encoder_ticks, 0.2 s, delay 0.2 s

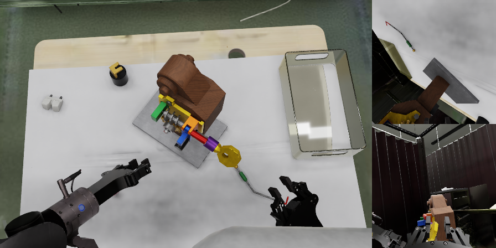R joints -41 11 -8 -90 46 -58 62, 225 -106 267, 68 54 49, 67 -73 -13, 23. L joints -26 79 87 -120 80 13 -1, 299 158 153, 58 -58 -57, 14 76 -63, 29. Camera 112 64 964, 32 -1 -95, -3 -100 0
1583,2172,1960,1020,2576,1389,2750,23,1753,2943,3033,684,2962,2196,2036,29

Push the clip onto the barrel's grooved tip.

1583,2172,1960,1020,2576,1389,2750,24,1680,2965,3003,674,3019,1977,1971,29
